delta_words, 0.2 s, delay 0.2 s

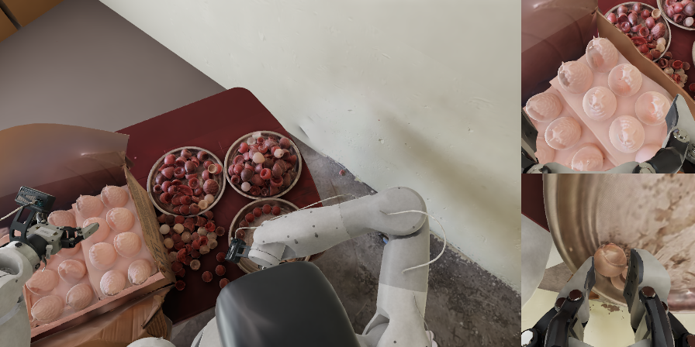R 15 1135 220, 0 100 -1, 35 1 94, 28. L -448 827 278, 24 58 78, 95 2 -30, 126. Camera 1169, -1 91 42, 100 1 0

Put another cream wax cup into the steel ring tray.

R down 2 tipaway 0 open 15
